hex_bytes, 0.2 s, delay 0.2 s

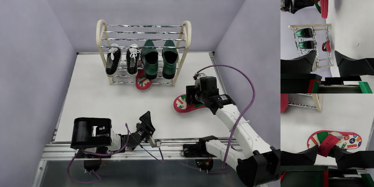R 298 715 383, -7 76 64, 99 0 11, 59. L 44 757 283, 67 15 73, -9 99 -13, 70. Camera 855, 0 86 50, 100 0 0

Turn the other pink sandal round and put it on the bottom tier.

82871D7D49117ED6C8C9881B8038077FD81280D32F
